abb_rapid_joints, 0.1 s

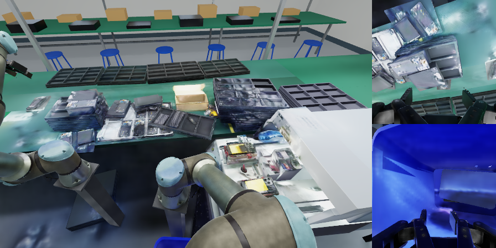R joints -62 -39 128 -170 -114 24, -331 -481 538, -5 42 -91, 11 -90 -42, 44. L joints 129 -120 107 -102 -108 35, 252 542 1182, 49 1 -87, -2 100 0, 88. Camera -339 -409 1566, 71 15 -69, 20 -98 -1
T_ROB_R: MoveAbsJ [-61.6,-38.8,128.0,-170.1,-113.8,23.9], vmax, fine, tool0;
T_ROB_R: g_MoveTo 44.5;
T_ROB_L: MoveAbsJ [129.3,-119.6,106.9,-101.5,-108.2,35.3], vmax, fine, tool0;
T_ROB_L: g_MoveTo 87.6;

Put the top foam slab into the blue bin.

Stop;
